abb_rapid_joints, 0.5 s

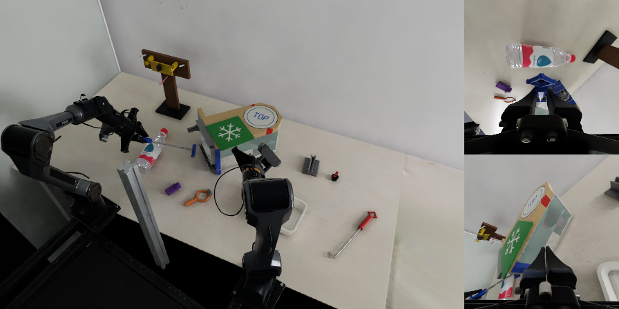R joints 30 87 -25 8 -33 46, 342 -124 145, 83 38 -41, -2 -72 -70, 0. L joints 13 71 -39 -29 46 -81, 262 252 151, 40 -30 -86, 90 30 31, 17. Camera -352 -370 993, 60 27 -75, 41 -91 0
T_ROB_R: MoveAbsJ [29.7,86.6,-25.5,8.3,-33.4,45.8], vmax, fine, tool0;
T_ROB_R: g_MoveTo 0.0;
T_ROB_L: MoveAbsJ [13.4,70.7,-39.4,-29.0,45.7,-80.7], vmax, fine, tool0;
T_ROB_L: g_MoveTo 16.9;

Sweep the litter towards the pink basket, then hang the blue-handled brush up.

T_ROB_L: MoveAbsJ [6.4,81.3,-57.3,-10.0,48.3,-78.5], vmax, fine, tool0;
T_ROB_L: g_MoveTo 0.0;
